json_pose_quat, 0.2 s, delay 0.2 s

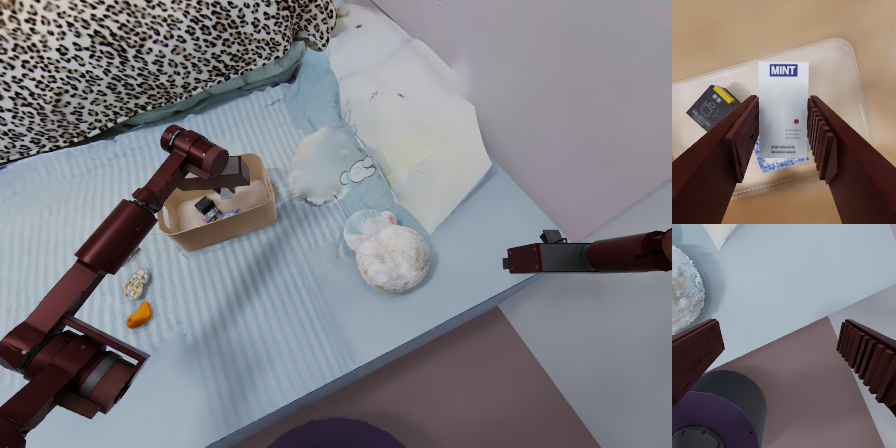R 544 -378 200, 34 0 -94, 0 -100 0, 76. L 804 296 94, 33 4 -94, 11 -99 0, 28. Base. Head 0 60. Camera 295 -1 784, 50 0 -87, 0 -100 0
{"right": {"position": [0.544, -0.378, 0.200], "rotation": [0.002, 0.985, 0.001, 0.172], "gripper": 0.076}, "left": {"position": [0.804, 0.296, 0.094], "rotation": [0.010, -0.984, -0.056, -0.171], "gripper": 0.028}, "base": [0.000, 0.000, 0.000], "head": [0.001, 1.051]}

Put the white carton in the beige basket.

{"left": {"position": [0.811, 0.295, 0.031], "rotation": [0.010, -0.983, -0.068, -0.172], "gripper": 0.021}, "head": [0.000, 1.051]}
